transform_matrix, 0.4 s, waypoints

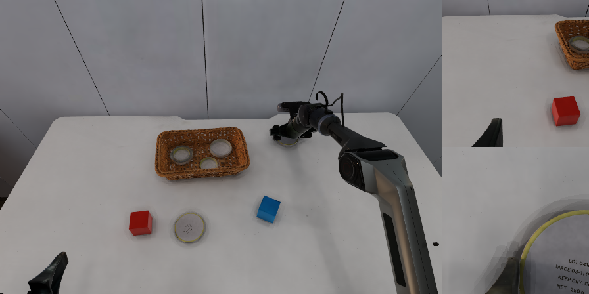R 608 -261 14, 44 3 -90, 6 -100 -1, 83. L 117 301 304, 87 -2 -50, -2 -100 0, 100. Camera 5 16 688, 64 -3 -77, -5 -100 0
right matrix: 0.898 0.059 0.435 0.608 0.050 -0.998 0.032 -0.261 0.436 -0.007 -0.900 0.014; gripper: 0.083
left matrix: 0.495 -0.016 0.869 0.117 -0.006 -1.000 -0.015 0.301 0.869 0.002 -0.495 0.304; gripper: 0.100

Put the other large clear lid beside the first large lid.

right matrix: 0.900 0.073 0.429 0.601 0.063 -0.997 0.038 -0.258 0.431 -0.008 -0.902 0.060; gripper: 0.072
left matrix: 0.566 -0.042 0.823 0.158 0.001 -0.999 -0.051 0.298 0.824 0.030 -0.565 0.359; gripper: 0.025
